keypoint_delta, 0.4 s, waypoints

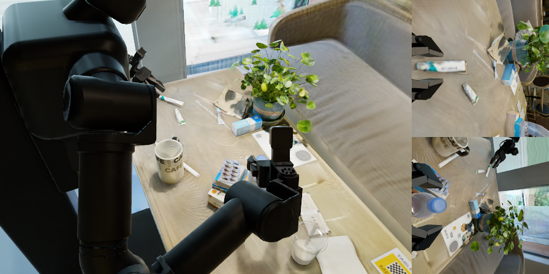R 158 655 585, -3 49 87, 100 0 3, 61. L -201 858 1166, 79 51 -35, -41 0 -91, 36. Camera 899, 0 70 72, 100 0 0

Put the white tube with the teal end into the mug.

R509480442514502507523501493 L514522496515498532487498470
